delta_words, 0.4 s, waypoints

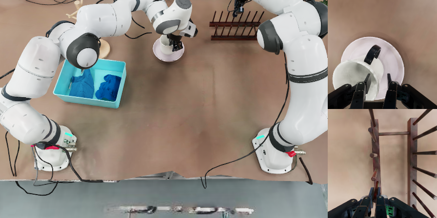R 417 970 997, 0 100 -1, -2 -1 -100, 8. L 57 1019 803, -8 99 13, 47 16 -87, 36. Camera 1094, 1 92 39, 100 -1 0

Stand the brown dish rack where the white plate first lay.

R right 35 up 5 near 102 tipaway 1 cw 4 close 8 L left 9 up 102 near 22 tipaway 0 close 1
